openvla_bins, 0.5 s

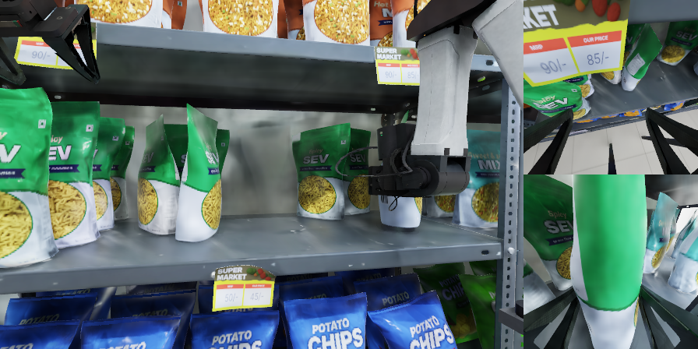R 339 17 599, 52 4 86, 86 1 -52, 76. L -266 -130 307, 2 52 85, 100 0 -2, 97. Camera 156, 0 -100 -3

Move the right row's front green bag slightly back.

126 129 126 128 135 127 185 128 128 128 128 128 128 255
